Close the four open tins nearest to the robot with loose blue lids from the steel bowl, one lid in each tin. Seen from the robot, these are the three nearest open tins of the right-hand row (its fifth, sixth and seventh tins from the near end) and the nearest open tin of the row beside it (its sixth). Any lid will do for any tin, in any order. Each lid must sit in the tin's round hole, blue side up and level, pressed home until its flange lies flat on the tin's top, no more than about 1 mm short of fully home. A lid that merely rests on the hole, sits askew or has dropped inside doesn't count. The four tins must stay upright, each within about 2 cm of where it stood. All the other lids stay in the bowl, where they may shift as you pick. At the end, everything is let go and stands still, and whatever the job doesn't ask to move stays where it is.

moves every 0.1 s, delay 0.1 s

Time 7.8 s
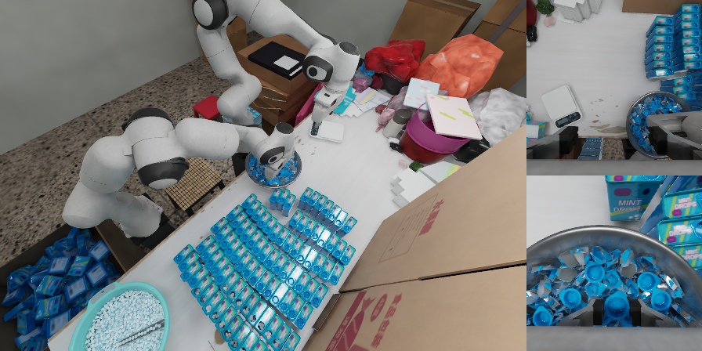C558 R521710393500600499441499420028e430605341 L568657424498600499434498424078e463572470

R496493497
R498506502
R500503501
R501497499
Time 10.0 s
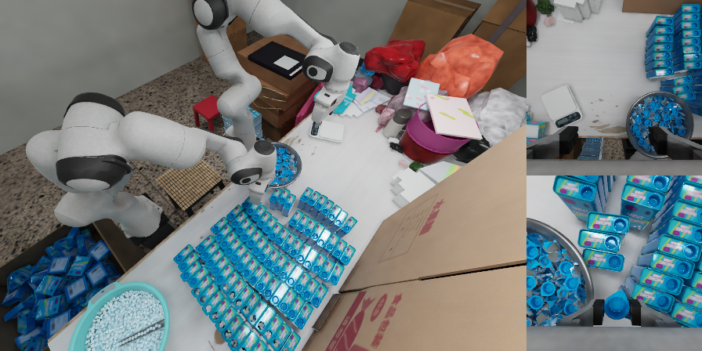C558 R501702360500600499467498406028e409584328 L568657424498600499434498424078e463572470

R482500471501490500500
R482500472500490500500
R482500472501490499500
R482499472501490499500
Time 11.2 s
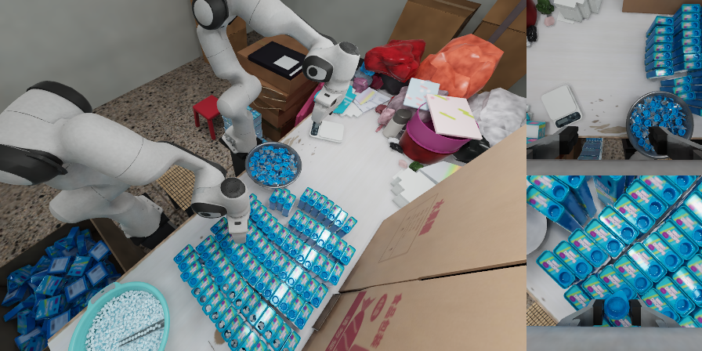C558 R478703323500600499510499400028e390575326 L568657424498600499434498424078e463572470

R482500472500491500500
R483499471500491500500
R483500471501490499500
R483500471501490499500
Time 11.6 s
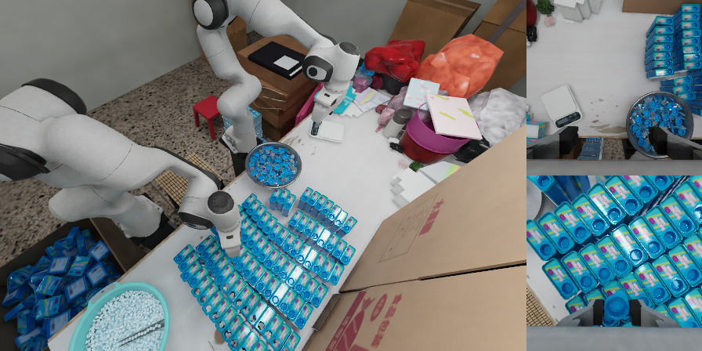C558 R470703311500600499524499403028e386573327 L568657424498600499434498424078e463572470

R483500471500490500500
R482500472500490500500
R483499471500490500500
R482500471501490499500
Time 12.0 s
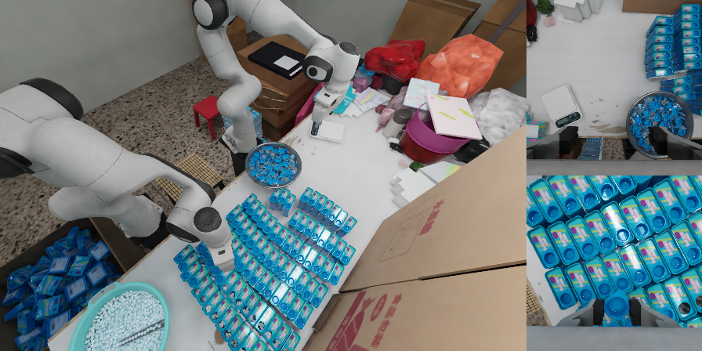C558 R463703299500600499538499407028e383573327 L568657424498600499434498424078e463572470

R483500471500490499500
R482500471500490500500
R482500471500491500500
R483499470500492500500
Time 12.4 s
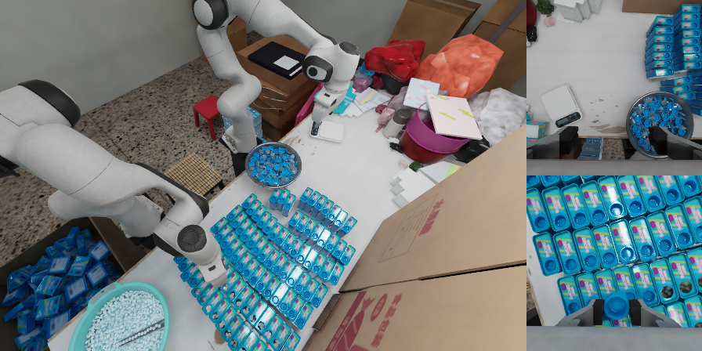C558 R454703285500600499552499415028e381572325 L568657424498600499434498424078e463572470

R483500471500492500500
R485500475500493500500
R487501478500494500500
R491501484500496500500
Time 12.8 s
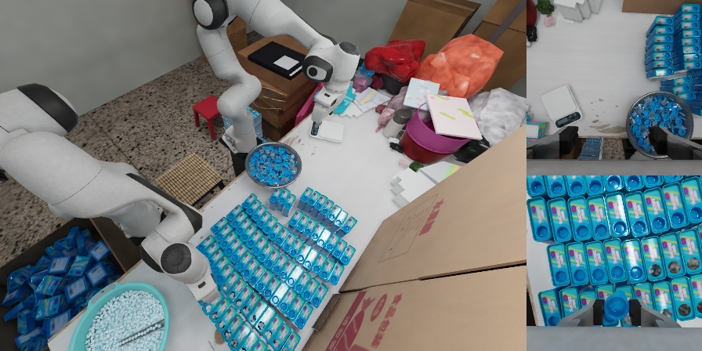C558 R448703275500600499560499420028e380572323 L568657424498600499434498424078e463572470

R494502488500497500500
R496502490
R496502489
R495502488
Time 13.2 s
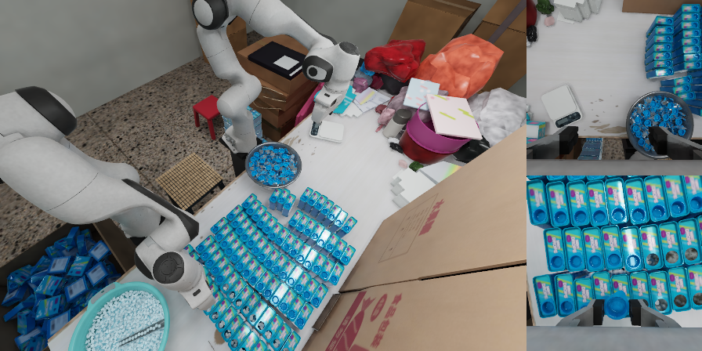C558 R445704271500600499562499422028e379572322 L568657424498600499434498424078e463572470

R495502488
R498501493
R498501494
R498502494
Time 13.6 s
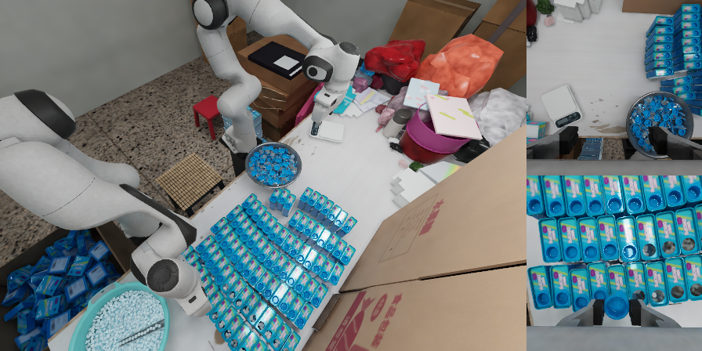C558 R443704267500600499562499422028e379573320 L568657424498600499434498424078e463572470

R496502492
R497502492
R498502493
R498503493
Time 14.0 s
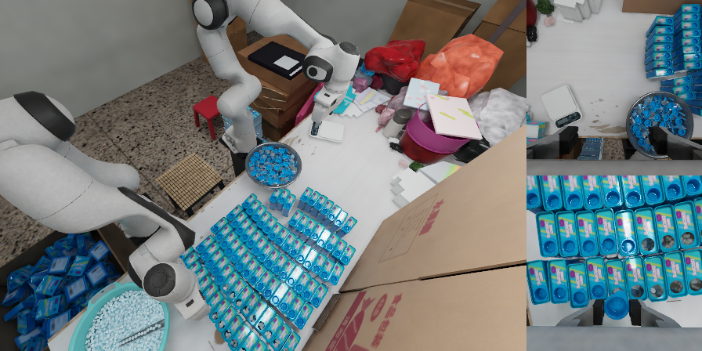C558 R441704265500600499562499422028e379573319 L568657424498600499434498424078e463572470

R498502494
R500501497
hold
hold
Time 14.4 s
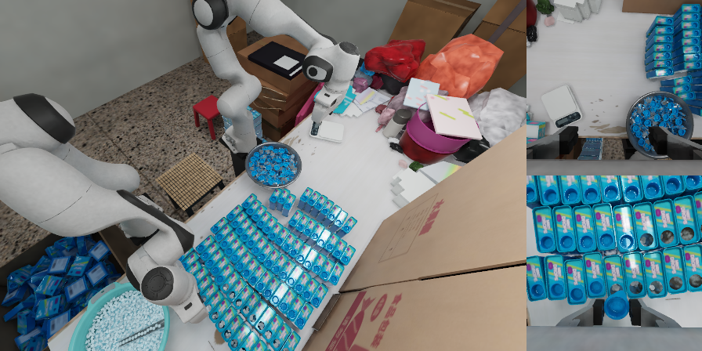C558 R441705263500600499562499422028e380573318 L568657424498600499434498424078e463572470

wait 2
R501504499
R500507499
R499510499
R499509499
R500512500
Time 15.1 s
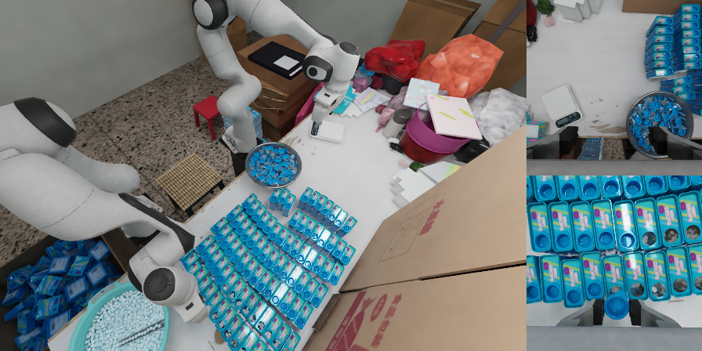C558 R441708263500600500562500422028e381574315 L568657424498600499434498424078e463572470

R500515500
R500516499
R500514499
R501508499
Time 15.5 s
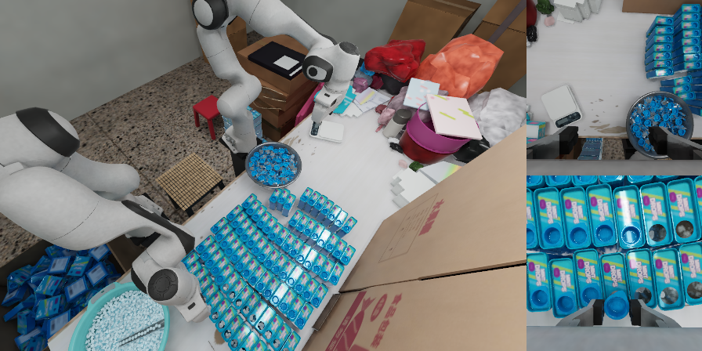C558 R440714263500600500562500422028e383576311 L568657424498600499434498424078e463572470

R501505500
R500502499
R500502499
R500501499500500500514
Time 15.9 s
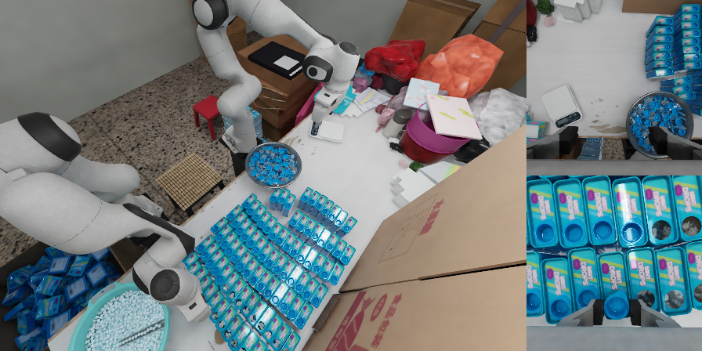C558 R441715263500600500562499422028e384577309 L568657424498600499434498424078e463572470

R500501500500500500509
hold
hold
hold
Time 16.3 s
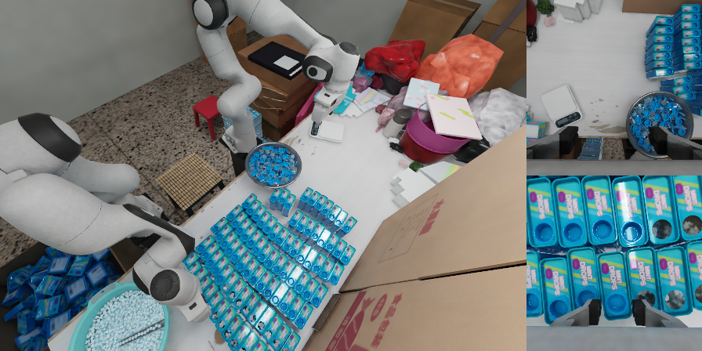C558 R441716263500600500563500422035e385577309 L568657424498600499434498424078e463572470

hold
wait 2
R500497500500508500495
R500495500500516500495
R500495500500523500495
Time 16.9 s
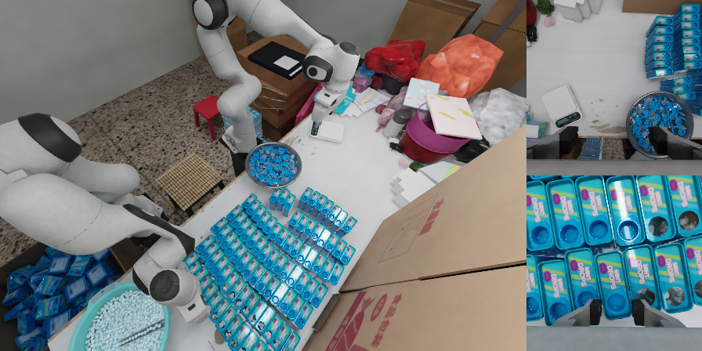C558 R440716263500600500556499417029e385577309 L568657424498600499434498424078e463572470

R500497501500527500495
R500499501500528500495
R500499501500528500495
R500499501500528500495
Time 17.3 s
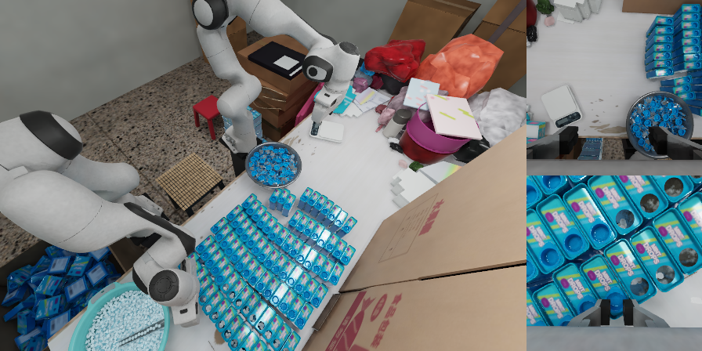C558 R441715263500600499519499402017e385576310 L568657424498600499434498424078e463572470

R500499501500527500495
R500501501500523500495
R500503500500519500495
R500505500500510500495
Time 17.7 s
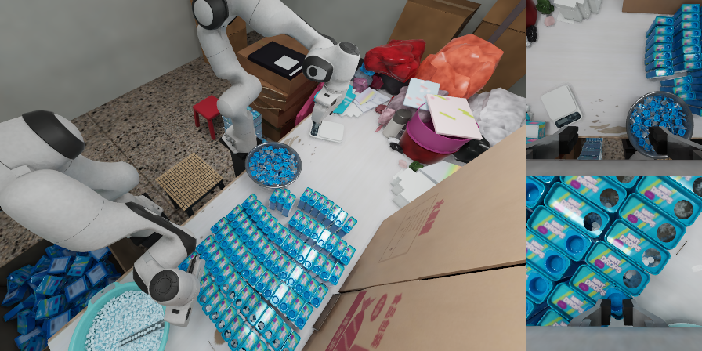C558 R440715263500600499478499402000e385576310 L568657424498600499434498424078e463572470

R500507501
R500505500
R500503500500501500496
R500503501
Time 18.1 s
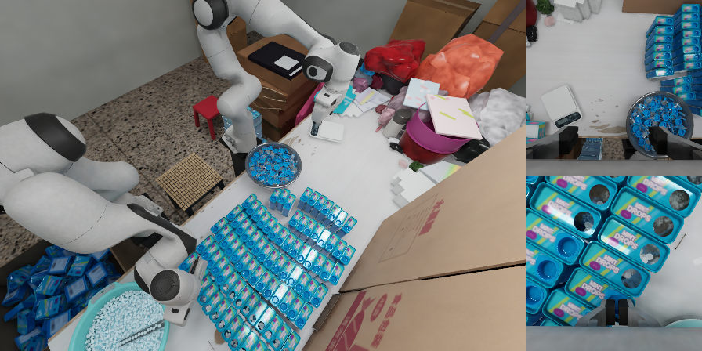C558 R441717263500600499476499403003e386577310 L568657424498600499434498424078e463572470

R499503501
R499495501
R499486500
R500475500501499500540
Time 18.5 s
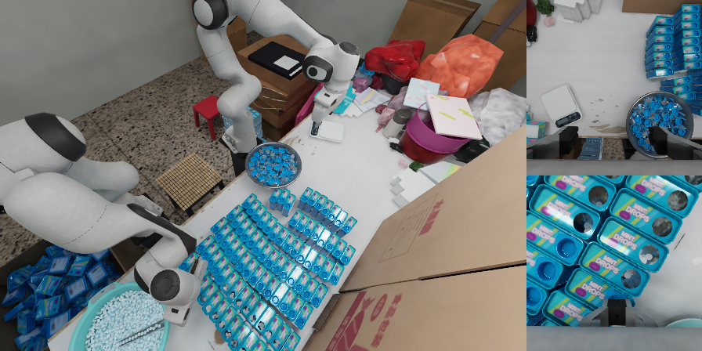C558 R441716263500600499475499403000e386577311 L568657424498600499434498424078e463572470

R500468501501499500540
R499481502501500500533
R498495502500500500512
R499503501
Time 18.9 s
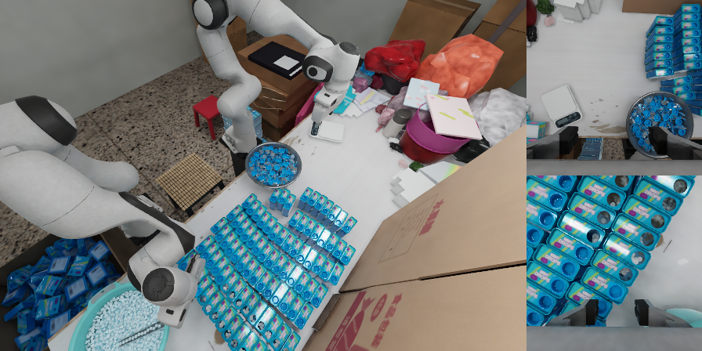C558 R441707263500600499476499403042e381573317 L568657424498600499434498424078e463572470

hold
hold
hold
hold
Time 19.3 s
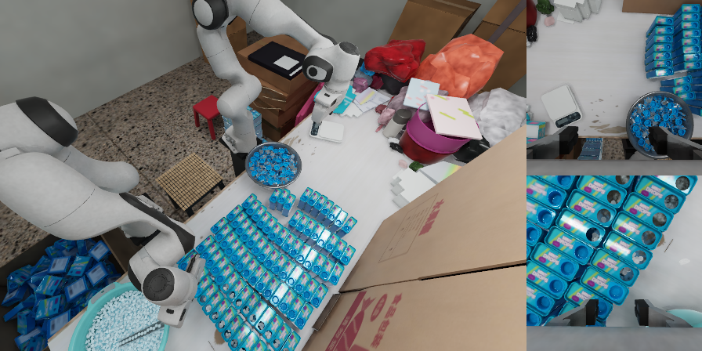C558 R441707263500600499476499403042e381574317 L568657424498600499434498424078e463572470

R504496508500499500500
R508493516500498500500
R514490526500496500500
R515490530500494500500
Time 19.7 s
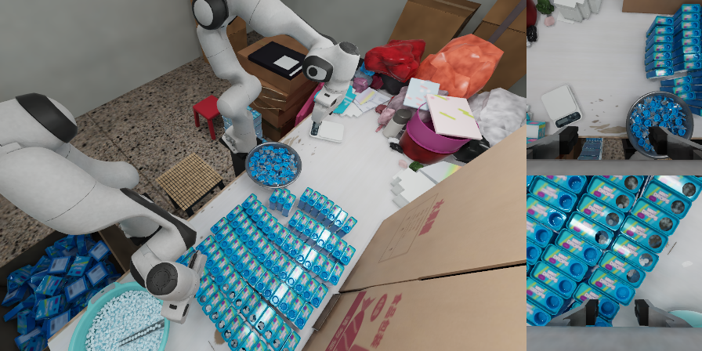C558 R443705267500600499479499402042e380573319 L568657424498600499434498424078e463572470

R516492531501493500500
R515494530501492500500
R516495530500490500500
R516496530500488500500
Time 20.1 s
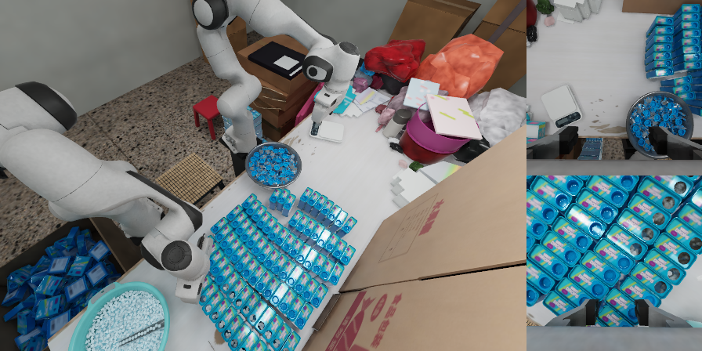C558 R450702280500600499490499400042e379572325 L568657424498600499434498424078e463572470

R516497531500488500500
R516499530500488500500
R517499530500488500500
R517500530501488500500
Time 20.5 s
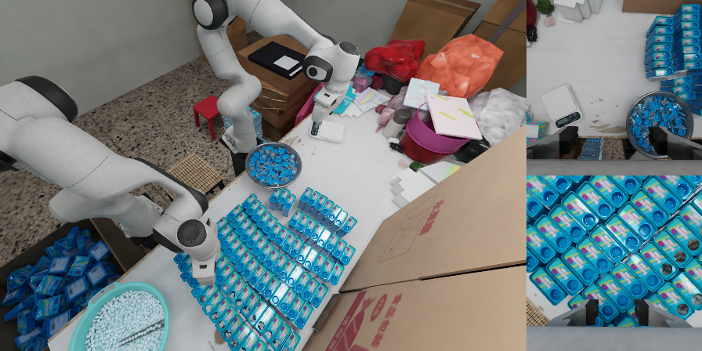C558 R457701293500600499509499400042e379572328 L568657424498600499434498424078e463572470

R517500529501488500500
R517501529501488500500
R517501530500488500500
R517501530500488500500
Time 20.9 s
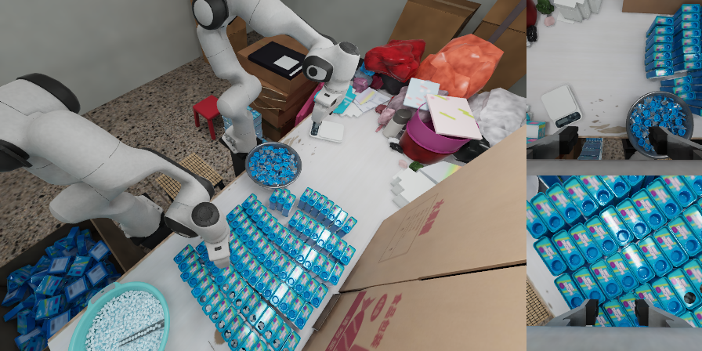C558 R464701305500600499527499404042e381572330 L568657424498600499434498424078e463572470

R518501530500488500500
R518501529501488500500
R518501529500488500500
R517501529500488500500
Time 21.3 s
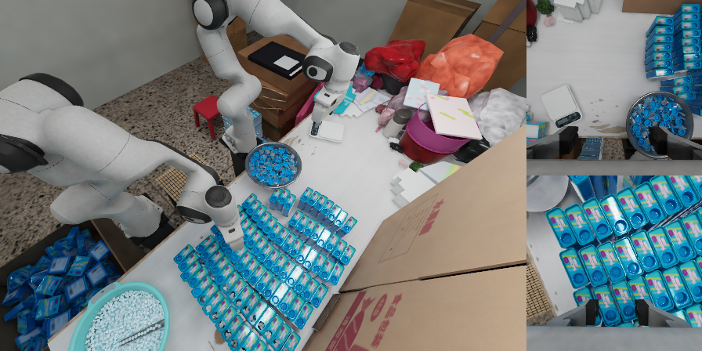C558 R471701318501600499544499410042e385573330 L568657424498600499434498424078e463572470

R517501530500488500500
R518501531501488500500
R518501530500488500500
R517502530500488501500
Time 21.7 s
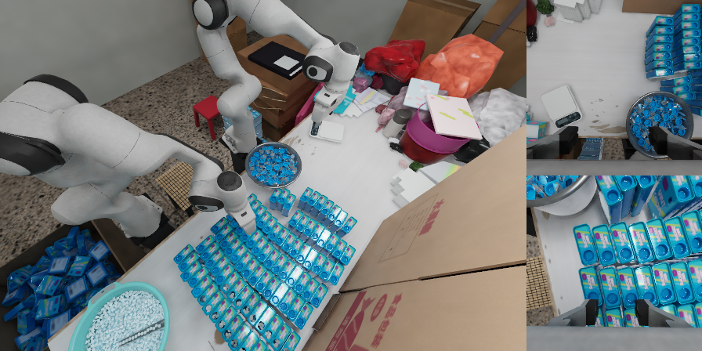C558 R478701330501600500560499420042e389574330 L568657424498600499434498424078e463572470

R517501529500488501500
R518501530500488500500
R518501529500488500500
R517502530500488500500
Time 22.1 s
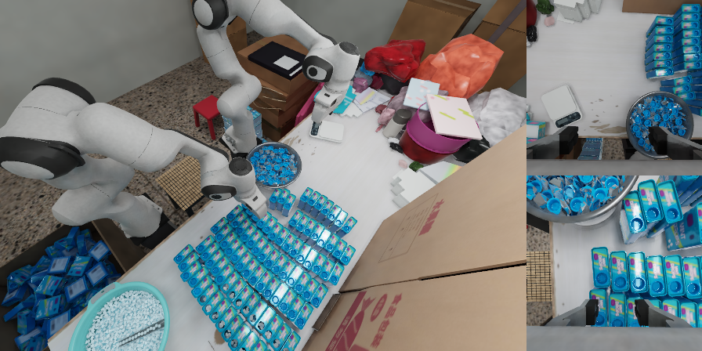C558 R484701343501600499573499432042e395576330 L568657424498600499434498424078e463572470

R518501530501488501500
R518501530500488500500
R518501530500488500500
R518502530500488500500
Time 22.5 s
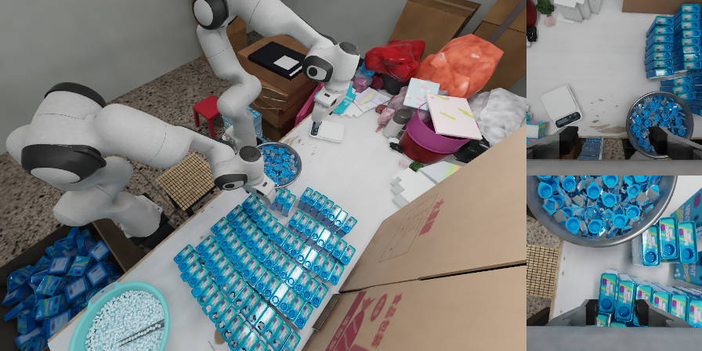C558 R492701357502600500586498448042e402580330 L568657424498600499434498424078e463572470

R518501530500488501500
R519501530500488501500
R518502531500488501500
R517503530500488500500
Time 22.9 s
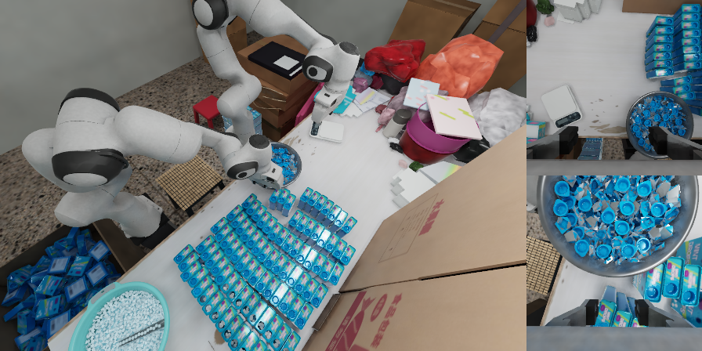C558 R499701368501600500593499463042e409584330 L568657424498600499434498424078e463572470

R518505529500489500500
R518506530500491500500
R516508526500492501500
R513509522500493500500
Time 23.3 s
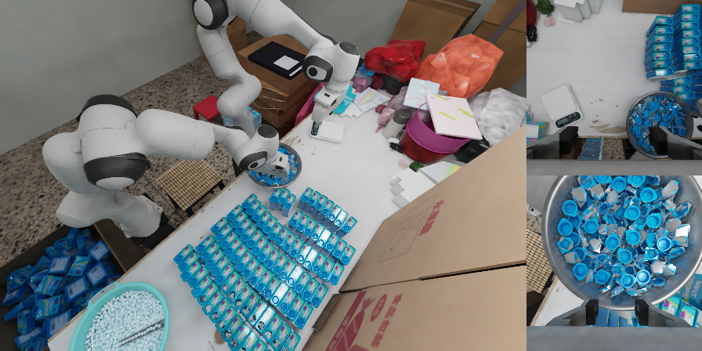C558 R505703380501600500597499477042e416589332 L568657424498600499434498424078e463572470

R509508514500495500500
R507507511500497500500
R506507509
R506507509
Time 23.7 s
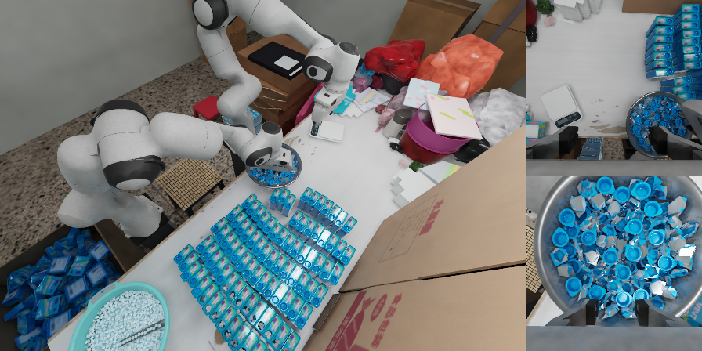C558 R509705386501600500599499483042e421594334 L568657424498600499434498424078e463572470

R506508510
R506508509
R505508508
R504508507
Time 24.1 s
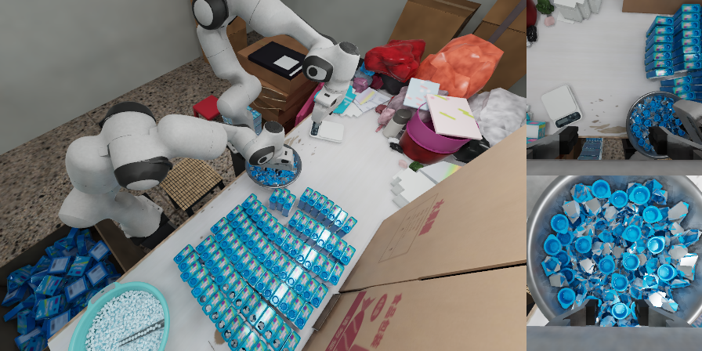C558 R511708390501600500599499484042e424597335 L568657424498600499434498424078e463572470

R503506506
R504506505
R503506505
R503507505
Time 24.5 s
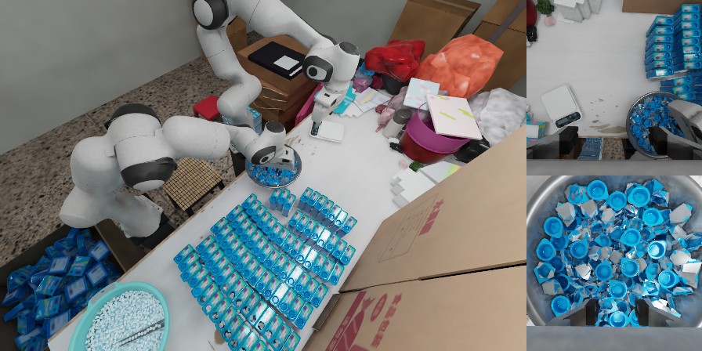C558 R512710392501600500599499484042e426599336 L568657424498600499434498424078e463572470

R502506505
R502504502
R501502500
hold
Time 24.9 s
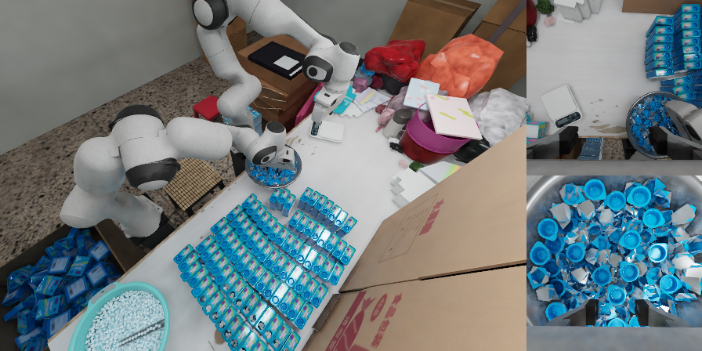C558 R513711393501600500599499484042e427601337 L568657424498600499434498424078e463572470

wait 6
R500508500
R500516499
R500519500
R501515500
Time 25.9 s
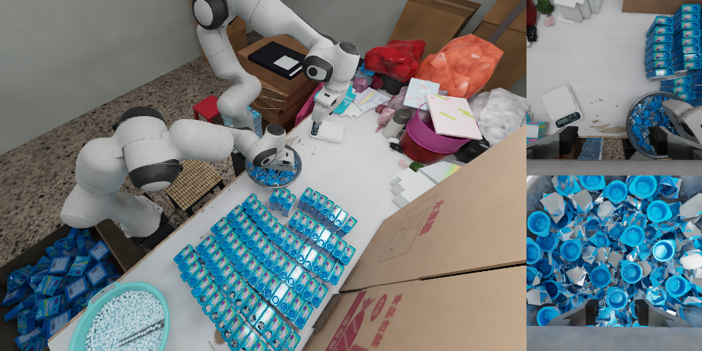C558 R512717393500600500599500484042e428603338 L568657424498600499434498424078e463572470

R501506501
R501502500
R500501500500500500495
R500500500500500500495
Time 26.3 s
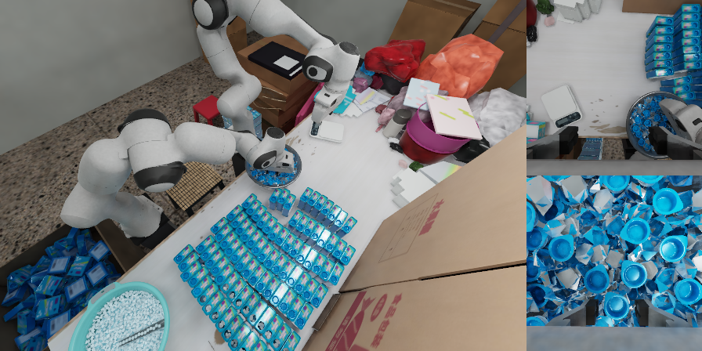C558 R513718393500600500599500484040e430604338 L568657424498600499434498424078e463572470

R500500500500500500495
R500500500500500500495
R500500500500500500495
R500500500500500500495
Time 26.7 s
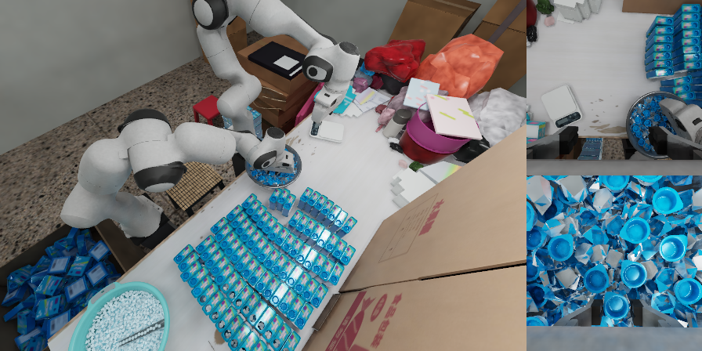C558 R513719393501600500599500484030e430604338 L568657424498600499434498424078e463572470

R500500500500500500495
R500500500500500500495
R500500500500500500495
R500492500500500500509
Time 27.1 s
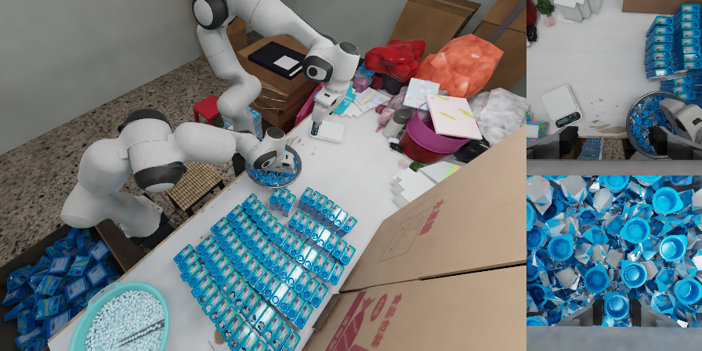C558 R513719393501600500599500484028e429604338 L568657424498600499434498424078e463572470

R500484500
R496468494
R493460489
R493473490
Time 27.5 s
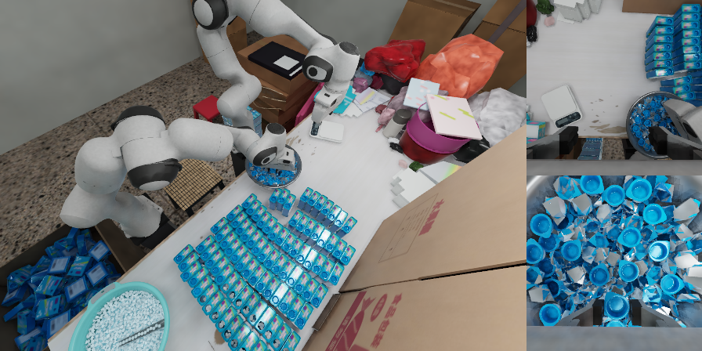C558 R513710392501600500599499484029e427601337 L568657424498600499434498424078e463572470

R496492497
R498506502
R501503501
R501498499
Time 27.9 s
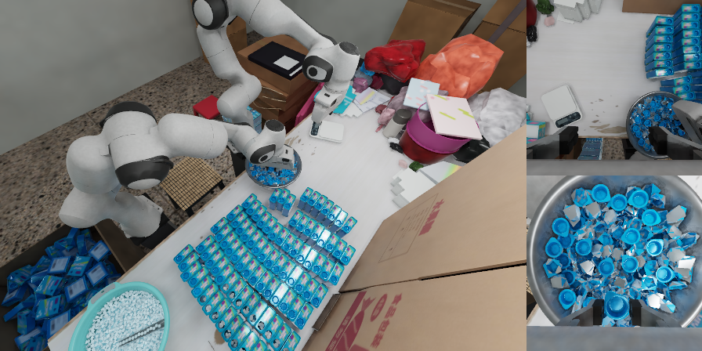C558 R511706390500600500599500484029e424597336 L568657424498600499434498424078e463572470

hold
hold
hold
hold
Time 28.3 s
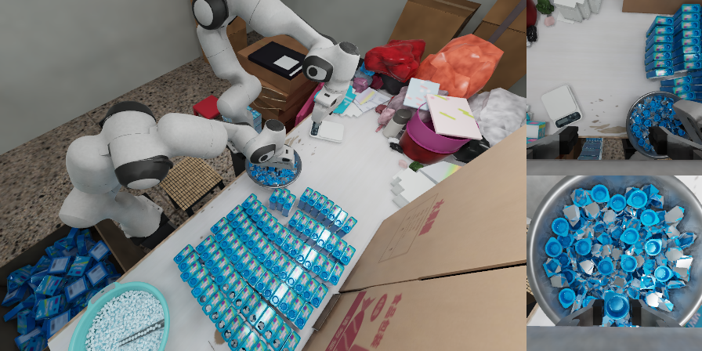C558 R511706390501600500599499484029e423596336 L568657424498600499434498424078e463572470

hold
R496497492
R492495484500501500500
R487493473501503500500
R485494471501503500500
R484495470501504500500
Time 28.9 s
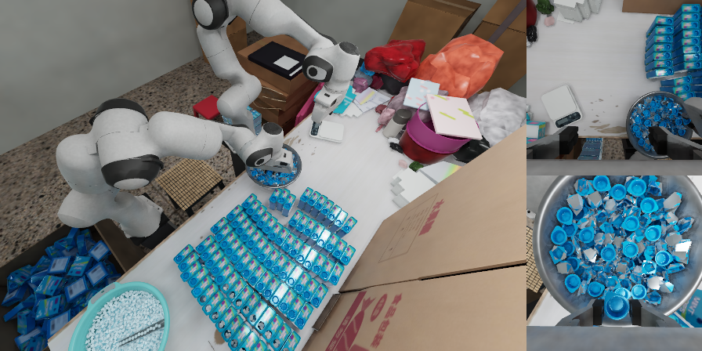C558 R507704381500600500598500480029e419592333 L568657424498600499434498424078e463572470

R484496471500505500500
R484498471500506500500
R484499470500506499500
R485500470501507499500
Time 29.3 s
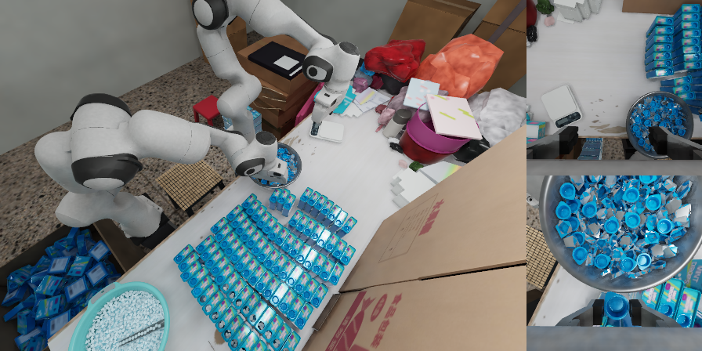C558 R502702370500600500596500473029e412586330 L568657424498600499434498424078e463572470

R484500470501507500500
R485501470500507500500
R485501470500506500500
R485501470500506500500
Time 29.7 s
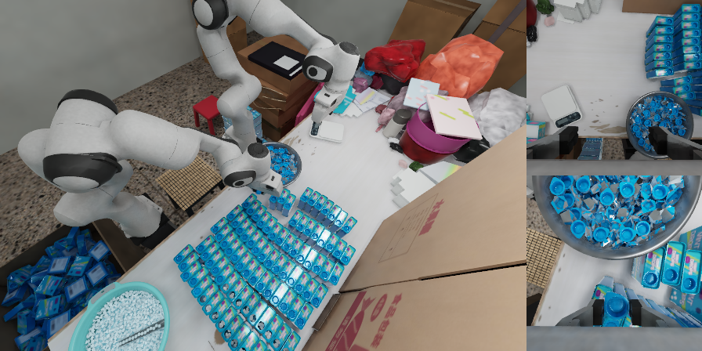C558 R496703357500600500593500462029e406582328 L568657424498600499434498424078e463572470

R485501470501507500500
R485501470500507499500
R484501471500506499500
R484501471500506500500
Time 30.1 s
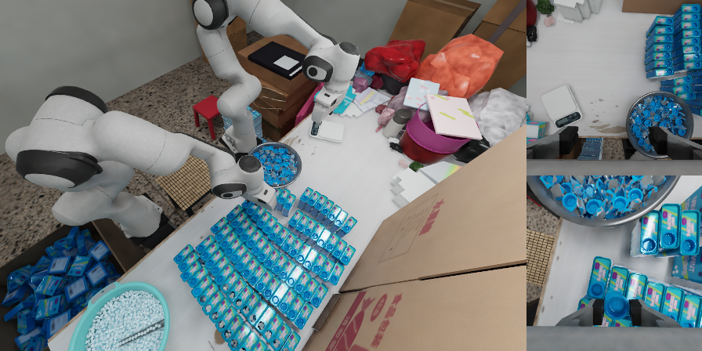C558 R489703344501600500588499453029e400579327 L568657424498600499434498424078e463572470

R485501470501507500500
R486501469500507500500
R485501470500506499500
R485501471500506500500
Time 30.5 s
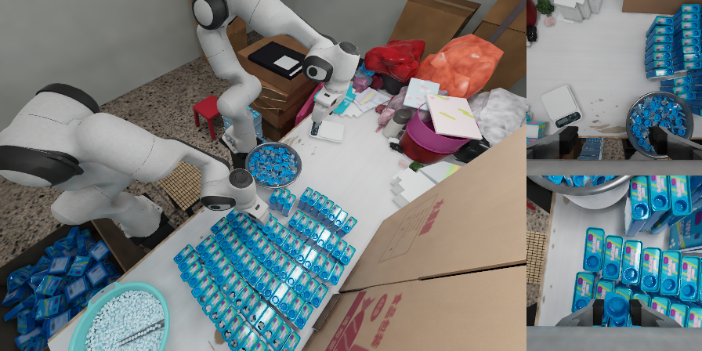C558 R483704331500600500583500444029e395577326 L568657424498600499434498424078e463572470

R485501471500507500500
R486501470500507500500
R486501470500506499500
R485501470500506500500
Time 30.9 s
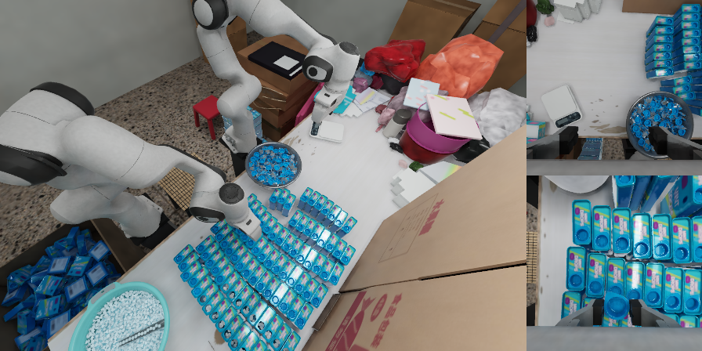C558 R477704318500600499576499435029e391575325 L568657424498600499434498424078e463572470

R485501470500507500500
R486501471501507500500
R485501470500506499500
R485501470500506499500
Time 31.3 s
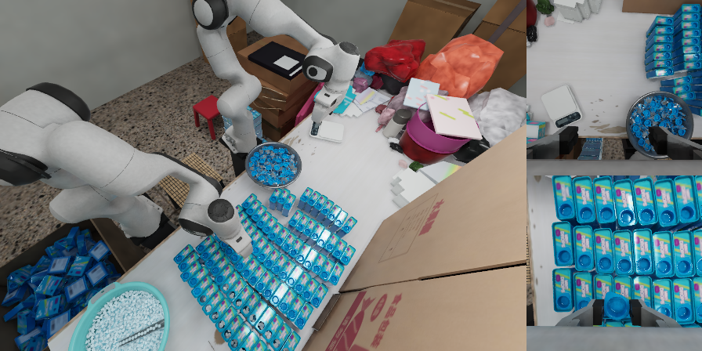C558 R471704306500600500569500427029e388574324 L568657424498600499434498424078e463572470

R485501470500506500500
R486501471500507500500
R486501470500507500500
R485501470500506500500
